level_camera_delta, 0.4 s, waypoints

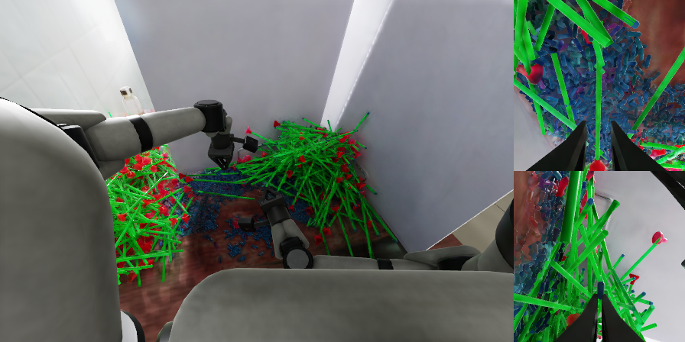R 35 498 402, -25 13 96, -29 -96 6, 3. L -104 478 494, 0 100 -1, -3 -1 -100, 18. Base. Camera 594, 0 72 70, 100 0 0

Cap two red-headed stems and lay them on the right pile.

R500500500500500500497 L519579497498501499504
